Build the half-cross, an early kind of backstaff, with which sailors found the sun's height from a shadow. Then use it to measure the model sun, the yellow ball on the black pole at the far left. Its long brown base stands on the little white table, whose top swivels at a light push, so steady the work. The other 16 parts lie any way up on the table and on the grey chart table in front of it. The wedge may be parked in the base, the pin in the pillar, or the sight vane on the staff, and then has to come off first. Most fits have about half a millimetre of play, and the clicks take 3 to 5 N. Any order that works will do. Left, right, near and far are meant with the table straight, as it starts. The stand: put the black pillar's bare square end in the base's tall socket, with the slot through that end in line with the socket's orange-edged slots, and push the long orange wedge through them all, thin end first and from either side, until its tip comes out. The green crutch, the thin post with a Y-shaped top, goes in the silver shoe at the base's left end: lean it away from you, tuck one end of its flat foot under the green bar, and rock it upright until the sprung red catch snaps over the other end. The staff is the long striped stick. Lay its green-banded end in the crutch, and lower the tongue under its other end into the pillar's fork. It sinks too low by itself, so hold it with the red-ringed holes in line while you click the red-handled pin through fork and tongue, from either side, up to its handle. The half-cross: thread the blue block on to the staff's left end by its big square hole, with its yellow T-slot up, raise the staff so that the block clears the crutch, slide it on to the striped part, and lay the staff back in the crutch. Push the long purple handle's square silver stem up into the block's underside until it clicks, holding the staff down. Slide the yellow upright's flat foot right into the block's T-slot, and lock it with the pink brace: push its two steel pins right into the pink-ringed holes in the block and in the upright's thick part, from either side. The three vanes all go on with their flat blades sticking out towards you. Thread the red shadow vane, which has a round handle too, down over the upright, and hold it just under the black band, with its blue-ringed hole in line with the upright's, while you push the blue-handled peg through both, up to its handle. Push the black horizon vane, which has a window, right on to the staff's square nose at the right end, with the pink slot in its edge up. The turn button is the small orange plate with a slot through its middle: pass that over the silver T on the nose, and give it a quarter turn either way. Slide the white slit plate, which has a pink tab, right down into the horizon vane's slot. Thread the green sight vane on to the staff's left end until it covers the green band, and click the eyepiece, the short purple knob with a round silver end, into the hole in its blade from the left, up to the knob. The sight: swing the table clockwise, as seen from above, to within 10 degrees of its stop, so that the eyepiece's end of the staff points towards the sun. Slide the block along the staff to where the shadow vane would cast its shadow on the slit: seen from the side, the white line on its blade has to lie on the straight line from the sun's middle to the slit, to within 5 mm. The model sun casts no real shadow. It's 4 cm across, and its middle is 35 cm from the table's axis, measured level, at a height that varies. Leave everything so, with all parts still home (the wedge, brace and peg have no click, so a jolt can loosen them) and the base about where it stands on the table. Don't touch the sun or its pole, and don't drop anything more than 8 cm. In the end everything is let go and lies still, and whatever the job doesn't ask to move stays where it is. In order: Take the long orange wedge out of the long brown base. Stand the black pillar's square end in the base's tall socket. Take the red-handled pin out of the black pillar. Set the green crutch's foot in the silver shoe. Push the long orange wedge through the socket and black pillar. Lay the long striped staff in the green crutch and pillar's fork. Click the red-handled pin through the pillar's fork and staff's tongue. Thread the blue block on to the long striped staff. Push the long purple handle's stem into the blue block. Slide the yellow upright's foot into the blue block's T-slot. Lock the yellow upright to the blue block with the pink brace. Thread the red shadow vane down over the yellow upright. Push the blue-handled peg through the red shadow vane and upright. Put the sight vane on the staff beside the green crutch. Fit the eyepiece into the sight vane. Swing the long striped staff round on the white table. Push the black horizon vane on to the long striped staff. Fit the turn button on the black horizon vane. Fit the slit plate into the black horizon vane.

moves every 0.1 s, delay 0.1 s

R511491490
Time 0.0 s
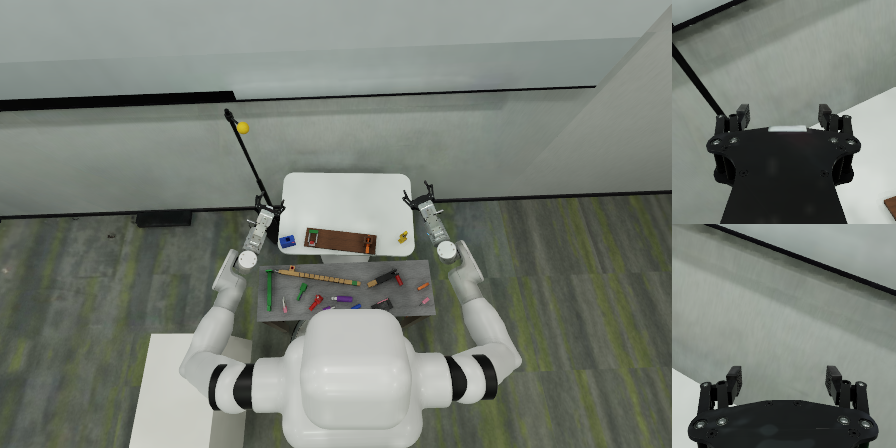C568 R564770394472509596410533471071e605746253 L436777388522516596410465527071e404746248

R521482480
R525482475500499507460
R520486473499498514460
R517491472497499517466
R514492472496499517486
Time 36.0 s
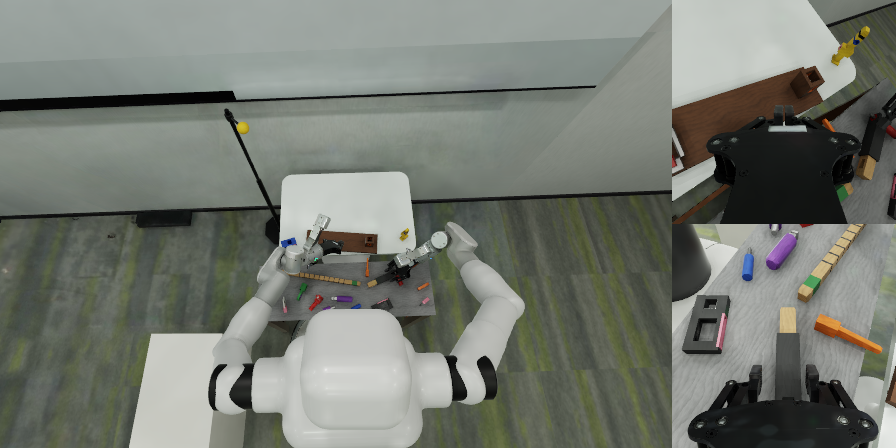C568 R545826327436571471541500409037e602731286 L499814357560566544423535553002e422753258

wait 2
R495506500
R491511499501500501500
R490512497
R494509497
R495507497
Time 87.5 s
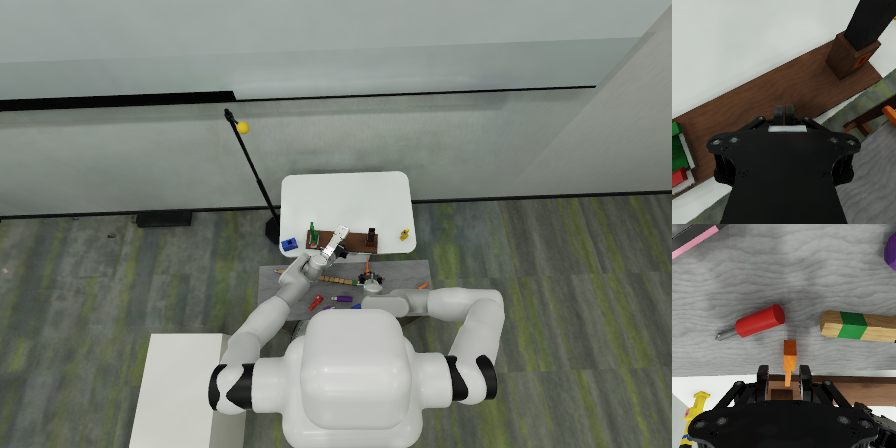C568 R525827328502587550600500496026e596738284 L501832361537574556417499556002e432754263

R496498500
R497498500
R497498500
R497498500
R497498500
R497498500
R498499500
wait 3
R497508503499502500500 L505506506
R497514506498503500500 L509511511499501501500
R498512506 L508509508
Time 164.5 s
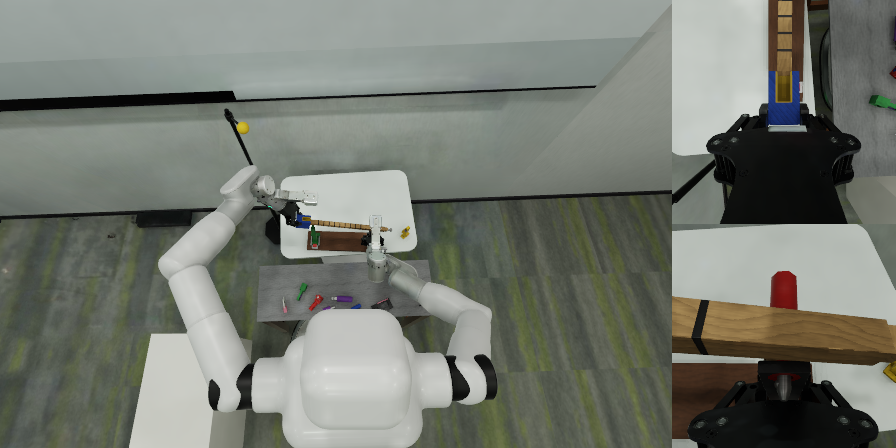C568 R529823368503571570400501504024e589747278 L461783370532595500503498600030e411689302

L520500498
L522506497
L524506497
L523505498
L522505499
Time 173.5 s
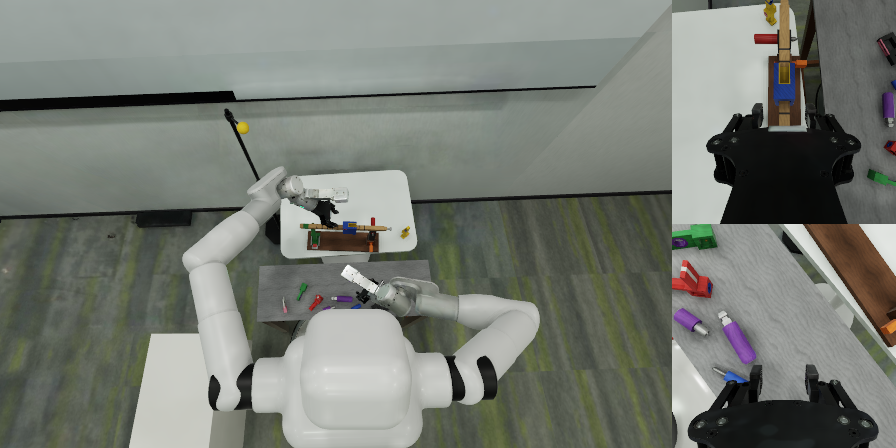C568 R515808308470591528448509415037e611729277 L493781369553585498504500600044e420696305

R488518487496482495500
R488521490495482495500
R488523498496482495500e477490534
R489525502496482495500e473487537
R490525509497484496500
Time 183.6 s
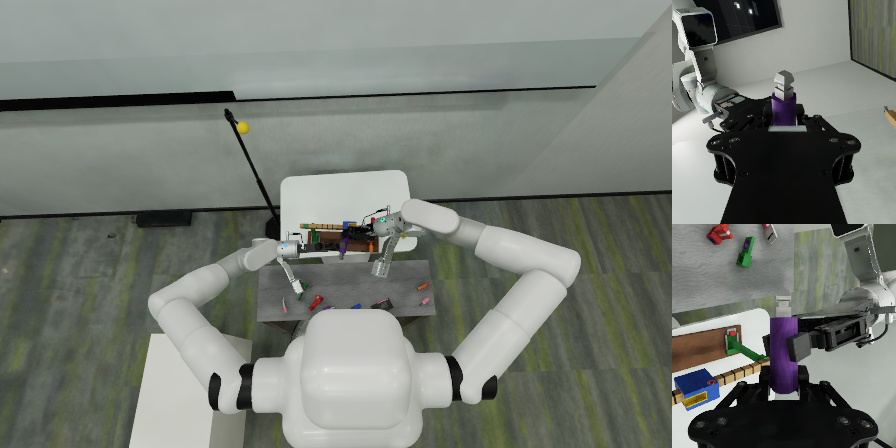C568 R501755341432573506573568501022e609679295 L501755335600492505493403476021e394714282

R500500500500500500513
hold
hold
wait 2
R510488499
R520477498
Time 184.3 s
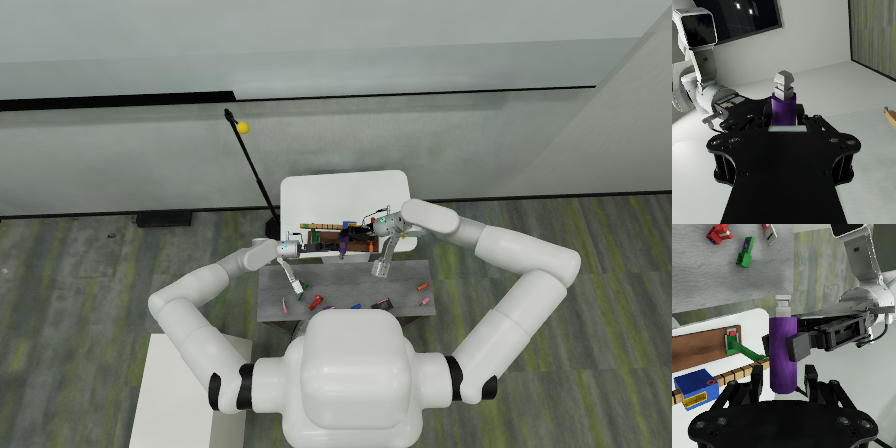C568 R502754340432573505573568501035e610678294 L501755335600492505493403476021e394714282

R517479501
R513487504496506501500
R513491503489511501500
R515496507488514501500 L500494493496493500490
R514500510488514501500 L500488486492486501490
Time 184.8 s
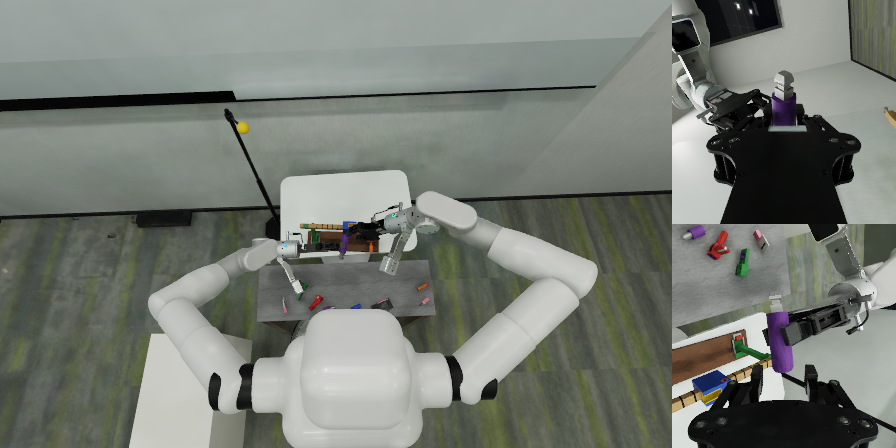C568 R509747340431572505571569484035e614676290 L501754335599493510495403478021e392714279

R512507510487514501500 L502490481489485500490
R511510513487514500500 L504494484489486498490
R510516513487513500508 L504505489488487498490
R508520514487513500508 L504512492487487498490
R507524515486514500505 L504518496486488498490
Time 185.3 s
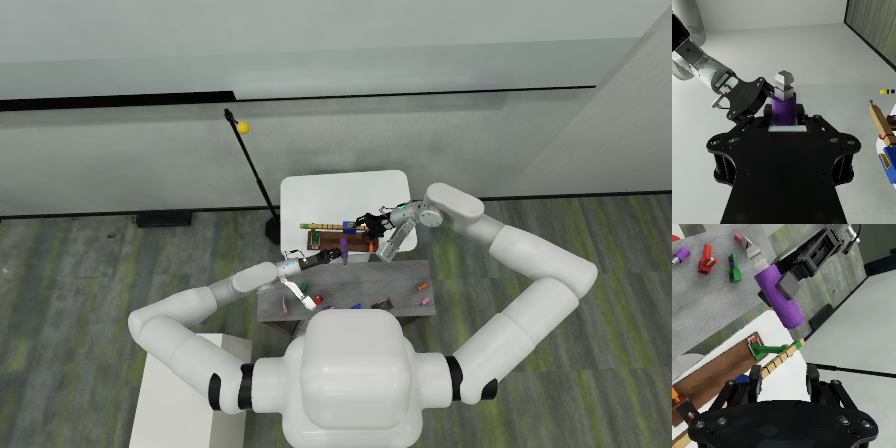C568 R513751346431572505562562452042e613678291 L502754330593496538497400497021e385713269

R506526516486514501500e493515510 L504523498485489498490
R505529516487513501500e492517511 L504528502485489497490
R503531516486513501500 L505531503485490496490
R501532516486513500500 L504535507484490496490
R500533517486513500500 L503536510484490496490
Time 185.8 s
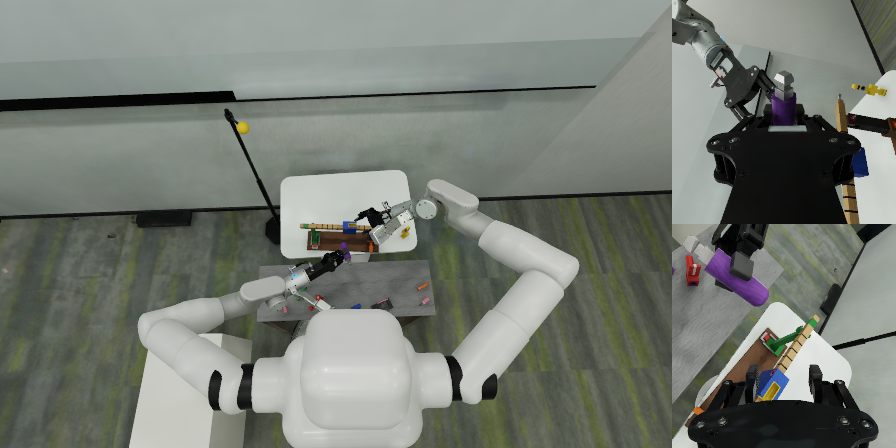C568 R515764355430572504545548425043e609685297 L503768333583503556488403523021e388720268

R499533515487513501500 L503536511485492495490
R498532514487513501500 L503535512486493495490
R498522509492508500500 L501523509491495497490
R497520508492507500500 L502523509491495497490e510515497
R496522511489510501500 L502529513487494495490e514519498
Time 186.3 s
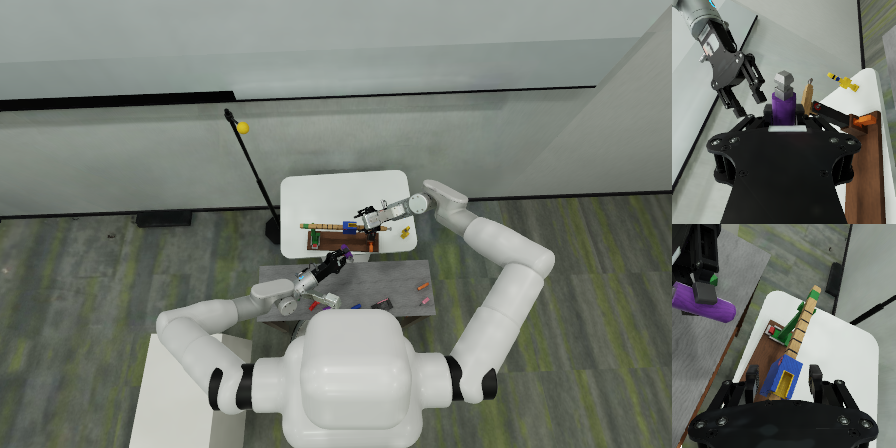C568 R513775362430571504528533410043e602692302 L504783338576511564477412542022e395728270

R498521508492508500500 L502524509490496496490
R496521506492508500500 L501524511491496496490
R493521508489510501500 L502530514487495494490
R495518506491508500500 L502525510490496496490
R493518504491508500500e490518503 L501524512491496495490
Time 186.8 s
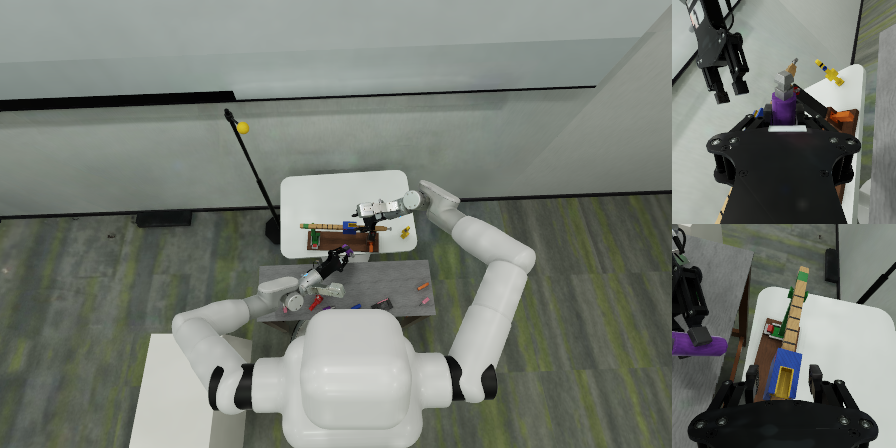C568 R511785366430571504513518402043e596698305 L505796344572517567466425556022e402736270

R491518505489511501500e489520503 L502529515487496493490
R493515502492508501500 L500523512491497496490
R495512500494505500500 L499522513491496495490
R495509501494506501500 L501528516487495492490
R496506500496504501500 L501520511491497495490
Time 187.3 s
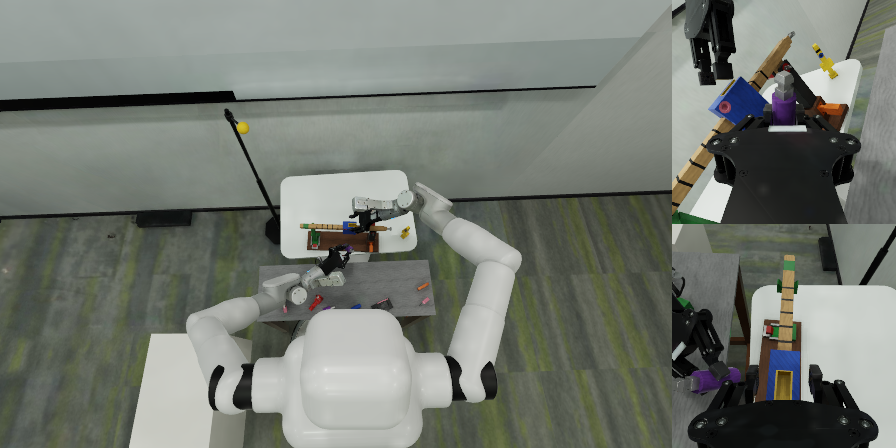C568 R507791367429570504499504400043e592704307 L506809351570522567453443568022e410741272

R499504500 L500519513491497495490
R501501501 L501525517487496491490
L501527520486495490490
L498527520486495490490
L499523520486496489490
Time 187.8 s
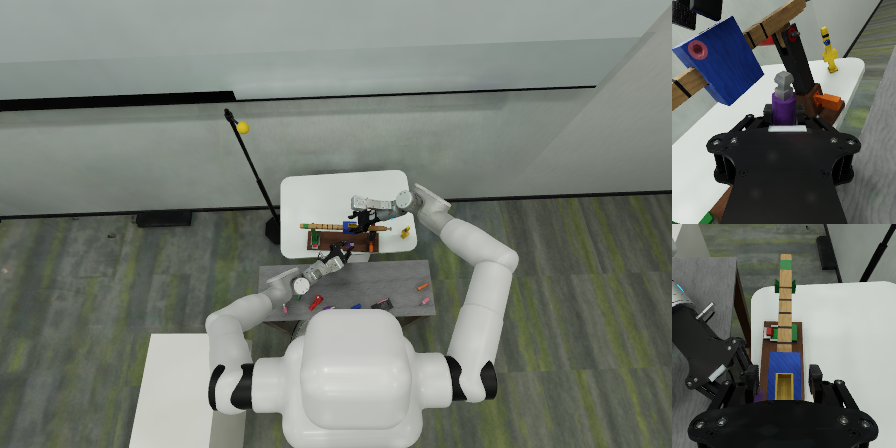C568 R507792367429570504498503400043e591705307 L507820359570525566441468574022e422746274

L498519519488496490490
L497512513493496495490
L497509511493497495490
L499508510491497492490
L498507512492497493490
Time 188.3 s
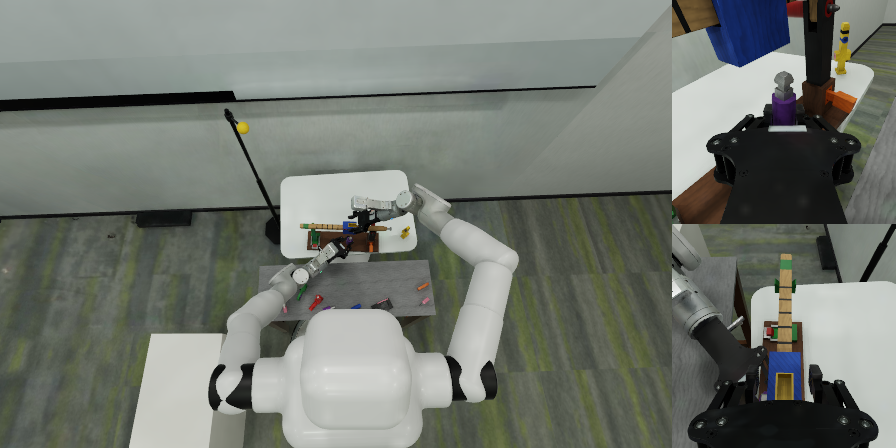C568 R507792367429570504498503400043e591705307 L507826365571526565434491575022e434749275

L498505508496498496490
L497498507498498499490
L498494505
L500491504499500498490
L503491503
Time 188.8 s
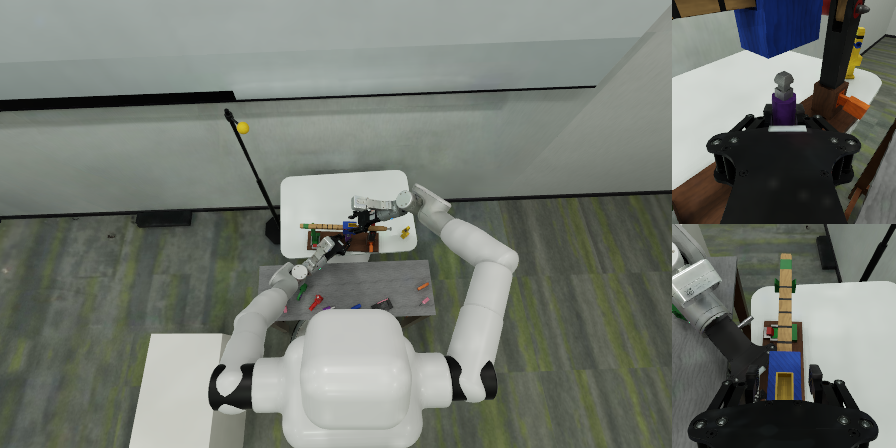C568 R507792367429570504498503400043e591705307 L506826367570527566432498573022e437749276

L501491504499499498490
L500493504
L501496502
hold
hold
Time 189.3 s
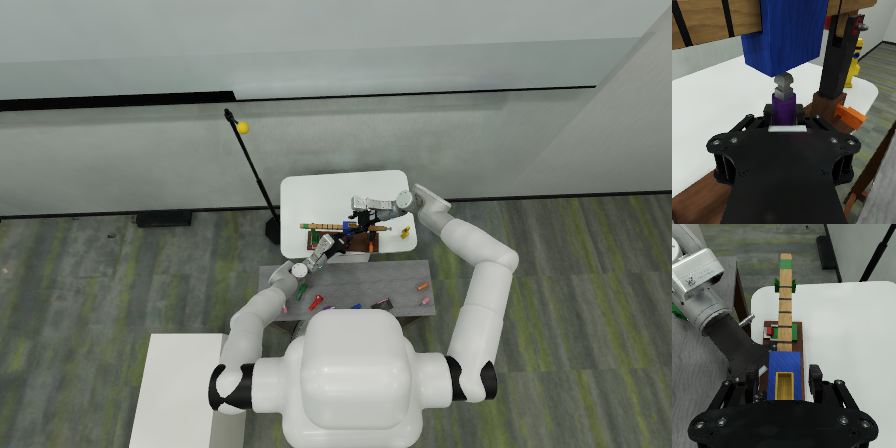C568 R507792367429570504498503400043e591705307 L507823368570526566432500573022e435749276

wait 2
R495505500499501499500
R492509501
R489510501499501500500
R493507501
R494505500
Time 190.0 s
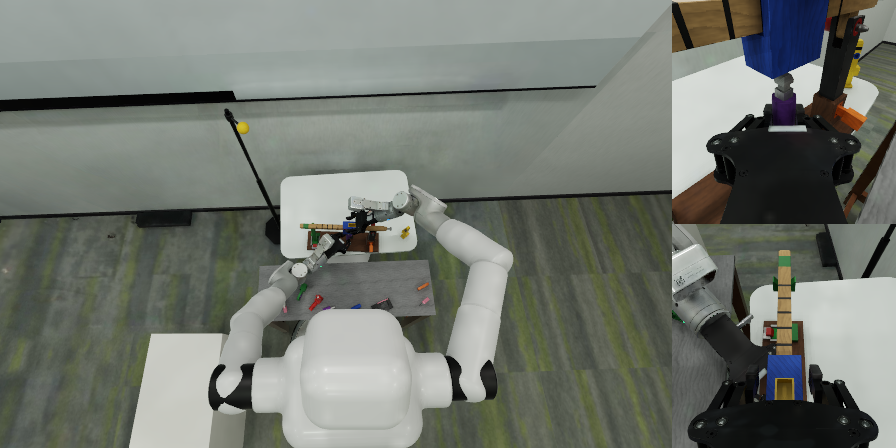C568 R504795367430571503496501400043e588707307 L507823368570526566432500573022e435749276

R494505501
R492505501
R494504501
R494504501
R494504501
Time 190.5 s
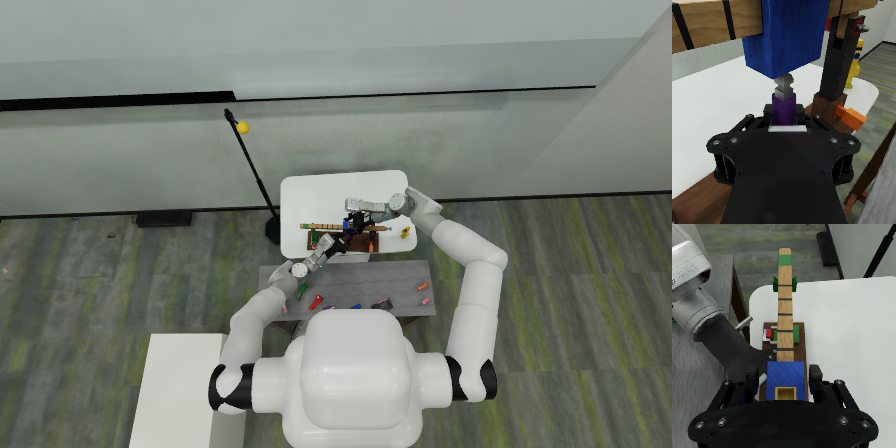C568 R502798368430571504496501400043e586709308 L507823368570526566432500573022e435748276

R495503501
R497501501501500500460
R498500501501500500460
R499500500500500500470
R499500500500500500470
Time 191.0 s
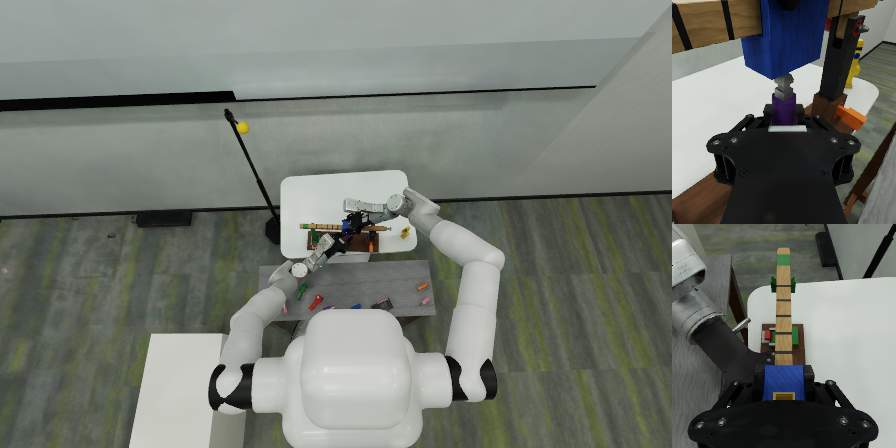C568 R501798368430571504496501400030e585709308 L507823368570526566432500573022e435748276

R499500500500500500470
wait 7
L500498500
L501496500501500501490
L501495499
L502495498
L501496499
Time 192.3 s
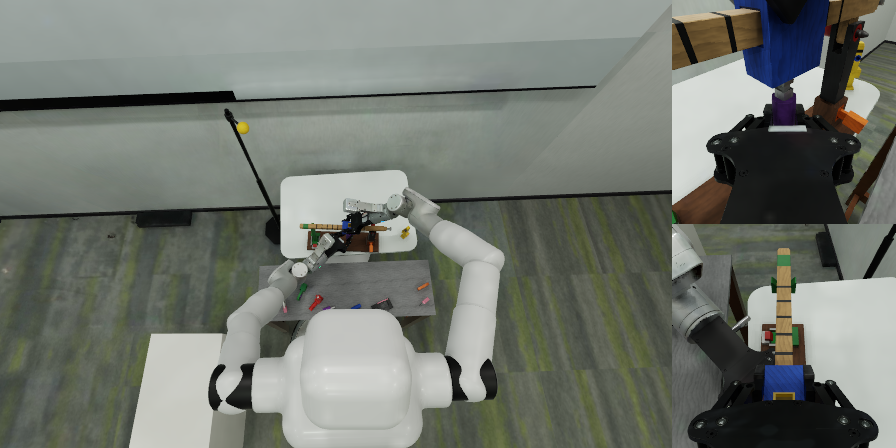C568 R501798368430571504496501400030e585709308 L506821369570526567431499573022e433748276

L502497499
L501497499
L501497498
L500495498
L501493498
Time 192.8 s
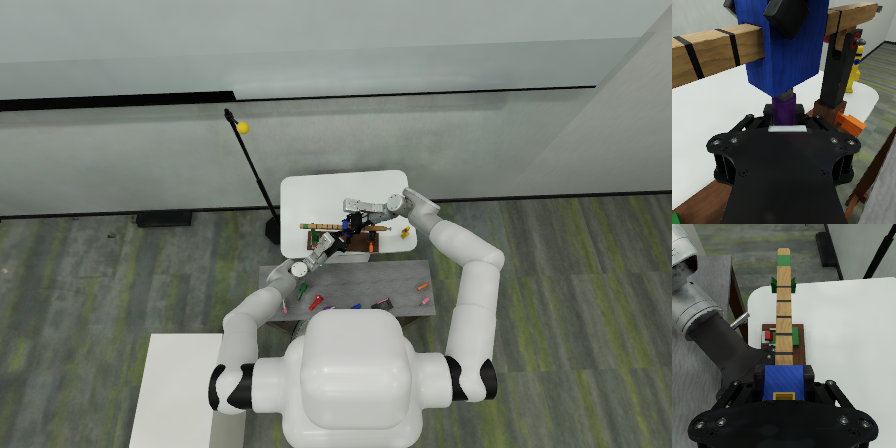C568 R501798368430571504496501400030e585709308 L506819369570526567431499573022e429748275

L501492499
L501491499
L501492499
L502492500
L503492500
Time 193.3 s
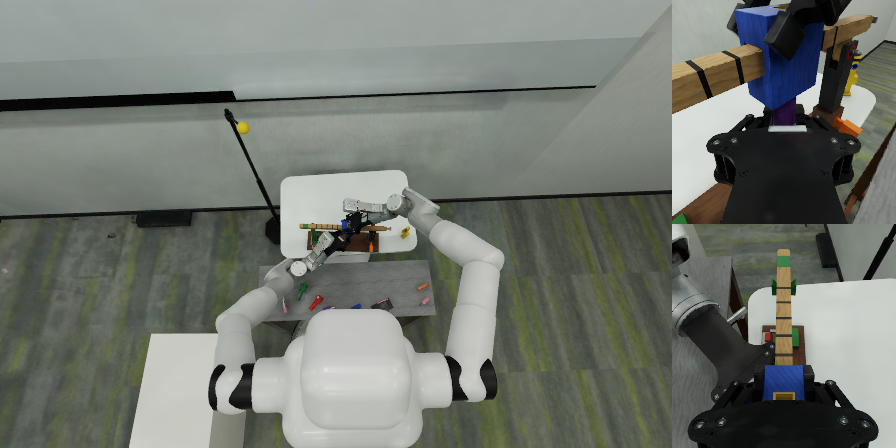C568 R500798368429571504496501400030e585709308 L506816368570527567431499573022e425747275

L503492500
L503494500
L502496500
L502497500
L503497500
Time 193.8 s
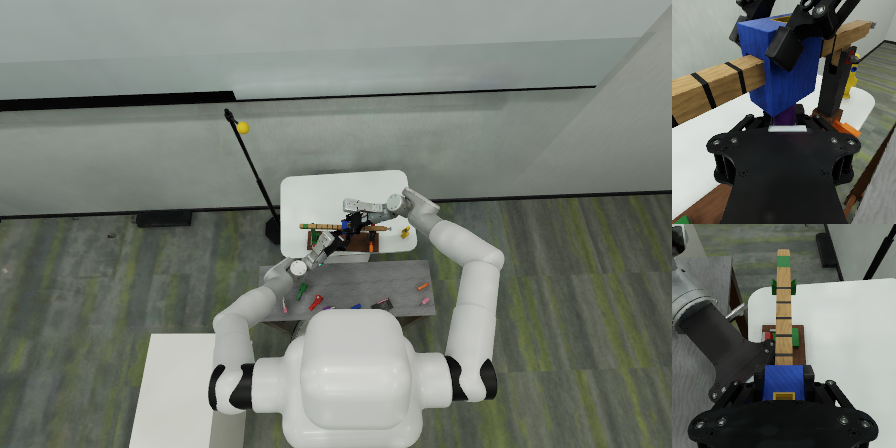C568 R500798368429571504496501400030e585709308 L506815368570527566431499573022e424746275

L503497500
L502497500
L502497500
L503497500
L501499500
L500501499500500501490
L500501499500500501515
L500500500500500500515
L500500500500501500513
hold
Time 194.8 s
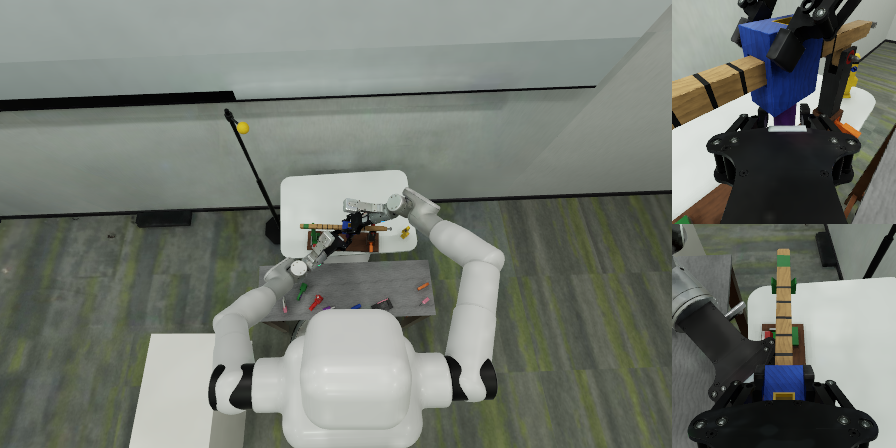C568 R501798368430571504496501400030e585709308 L506815368570527566431499573035e424746275

hold
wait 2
R500499500500500500514
R500499500500500500514
R500500500500500500512
hold
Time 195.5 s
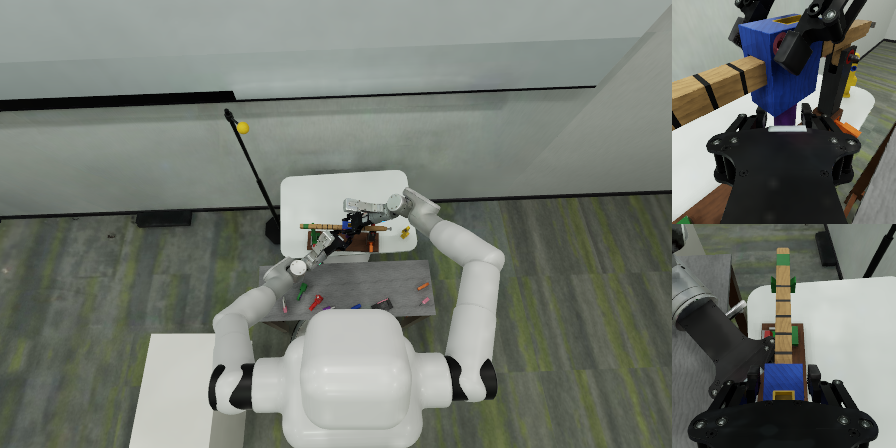C568 R501798368430571504496501400043e586709308 L506815368570528566432498573035e423746275

hold
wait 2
R509488499 L492497491
R519477499 L483494483
R518479502 L485497485
R521480502501505500486 L493498480
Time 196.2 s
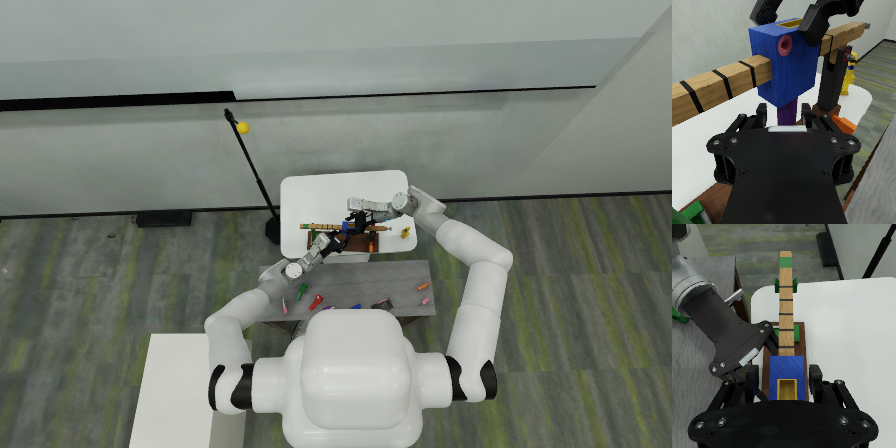C568 R506793368430571504495501400043e592706306 L501814364570528566432498573035e417745272

R525478498500510500486 L494497474
R531475500500512501491 L491499469
R533482499501511501500 L498499471
R536491498501511500500 L503501473
R538497497500511500500 L505502473
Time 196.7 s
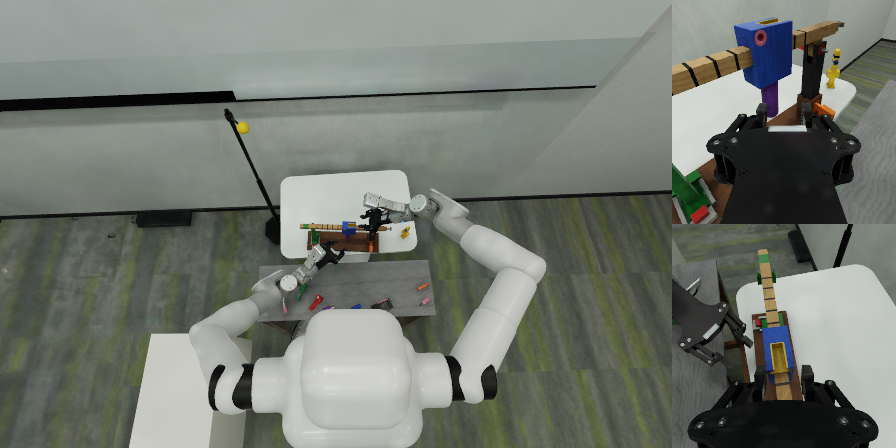C568 R521786367432571518477502403029e605700299 L499812352570527566432498573035e409744266

R524498498499506500500 L502502483
R523503498499506500500 L503502486
R528506497500507501500e517506481 L503501486
R538510496500509500500e520507477 L504503481
R523507496499506500500 L502502488
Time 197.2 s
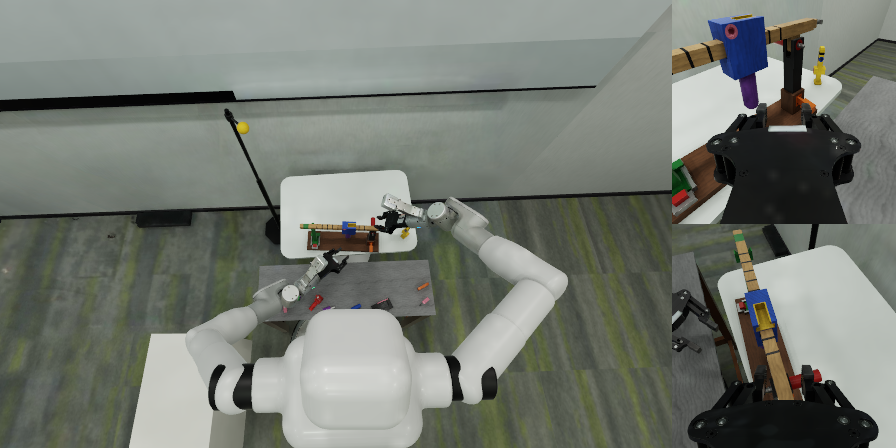C568 R536788366435571527464502407029e614700291 L501813344570527566432498573035e407744262

R521509497499506500500 L501501495
R525511498500507501500
R535517497500509501500
R522512497499506500500
R521514498499506500500
